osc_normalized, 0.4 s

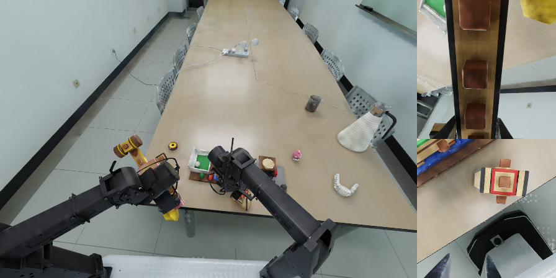R 264 -160 177, 20 -11 -97, -65 -76 -5, 26. L 265 95 262, 69 4 -73, -42 84 -35, 31. Camera -64 -69 820, 67 0 -74, 2 -100 2

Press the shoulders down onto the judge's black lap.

[-0.009, -0.143, 0.003, -0.267, -0.216, -0.011, 0.43, -0.002, -0.001, 0.000, 0.000, 0.000, 0.000, 1.00]
